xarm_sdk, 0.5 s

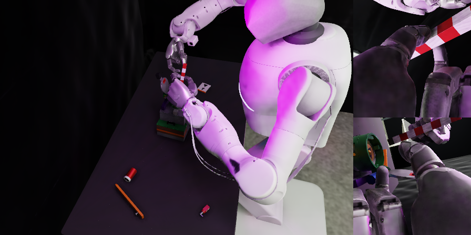R 437 -110 247, -60 78 -18, -49 -18 85, 29, tips -49 -75 200, -46 -110 199, -28 -77 98, -6 -78 91, 12 -85 82. L 404 16 297, 9 -97 -21, 99 7 10, 12, tips -43 86 193, -43 106 193, -26 79 99, -6 81 93, 13 87 83. Camera 227 890 994, 16 -67 -72, -97 -22 0
right.set_servo_cartesian([436.6, -109.6, 246.6, 101.7, 29.2, -136.9])
right.set_gripper_position(258)
right.move_thumb(-49.3, -74.6, 200.2)
right.move_index(-46.4, -110.5, 198.8)
right.move_middle(-28.0, -77.1, 98.0)
right.move_ring(-6.4, -77.6, 91.5)
right.move_little(12.4, -84.7, 81.7)
left.set_servo_cartesian([403.7, 16.3, 296.8, 154.3, 76.8, 69.1])
left.set_gripper_position(108)
left.move_thumb(-43.4, 86.4, 192.5)
left.move_index(-43.4, 106.4, 192.6)
left.move_middle(-26.3, 79.3, 99.1)
left.move_ring(-6.1, 81.5, 93.5)
left.move_little(12.8, 86.6, 83.1)

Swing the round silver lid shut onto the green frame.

right.set_servo_cartesian([436.5, -109.4, 246.8, 101.8, 29.2, -136.8])
right.set_gripper_position(278)
right.move_thumb(-49.2, -74.9, 200.1)
right.move_index(-46.3, -110.0, 198.6)
left.set_servo_cartesian([423.7, 12.8, 297.4, -11.6, 89.8, -93.0])
left.set_gripper_position(0)
